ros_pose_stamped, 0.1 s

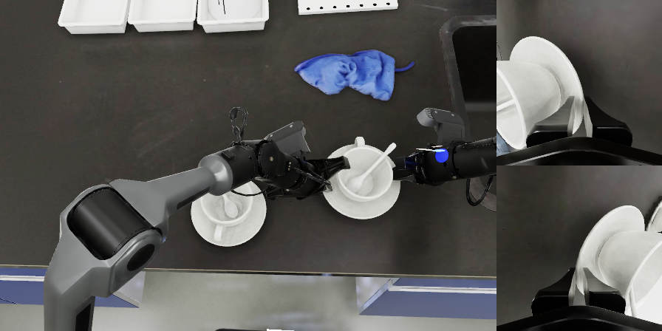R 377 -214 64, 16 61 -78, -18 79 58, 9. L 347 -71 63, 16 -53 -83, -16 82 -55, 10. Camera 13 -7 853, 43 9 -90, 6 -100 -7
right_pose: {position: {x: 0.3773, y: -0.2136, z: 0.0639}, orientation: {x: -0.060, y: 0.941, z: 0.317, w: 0.107}}
right_gripper: {position: 0.0093}
left_pose: {position: {x: 0.3473, y: -0.0707, z: 0.0628}, orientation: {x: -0.099, y: 0.952, z: -0.282, w: 0.057}}
left_gripper: {position: 0.0103}

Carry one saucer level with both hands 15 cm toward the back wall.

right_pose: {position: {x: 0.4108, y: -0.2133, z: 0.0789}, orientation: {x: -0.056, y: 0.938, z: 0.319, w: 0.122}}
right_gripper: {position: 0.0033}
left_pose: {position: {x: 0.3772, y: -0.0736, z: 0.0809}, orientation: {x: -0.102, y: 0.949, z: -0.293, w: 0.056}}
left_gripper: {position: 0.0000}
